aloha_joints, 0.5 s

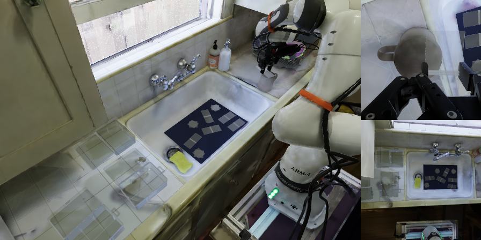R joints -55 33 6 -100 -3 134 -34, 436 -504 133, 2 1 -100, 25 97 1, 46. Camera -49 565 868, 51 -46 -73, -67 -74 0
[-0.958, 0.571, 0.109, -1.750, -0.045, 2.339, -0.596, 0.52]

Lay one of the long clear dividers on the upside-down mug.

[-0.958, 0.587, 0.107, -1.713, -0.061, 2.303, -0.615, 0.07]
